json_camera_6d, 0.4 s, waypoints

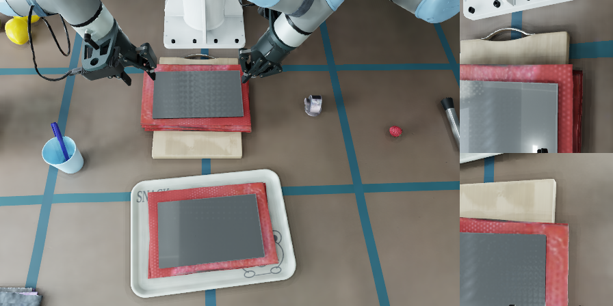R -225 -188 820, 26 39 88, -97 15 22, 66. L 40 -197 845, -48 38 79, 87 16 46, 0. Camera 799, 5 -41 -91
{"right": {"position": [-0.225, -0.188, 0.820], "rotation": [0.046, 0.910, -0.413, -0.965, 0.147, 0.215], "gripper": 0.066}, "left": {"position": [0.040, -0.197, 0.845], "rotation": [-0.049, -0.910, 0.411, 0.874, 0.160, 0.458], "gripper": 0.000}}

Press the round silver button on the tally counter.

{"right": {"position": [-0.223, -0.186, 0.829], "rotation": [0.046, 0.910, -0.413, -0.970, 0.140, 0.200], "gripper": 0.065}, "left": {"position": [0.040, -0.198, 0.842], "rotation": [-0.040, -0.910, 0.412, 0.895, 0.151, 0.421], "gripper": 0.000}}
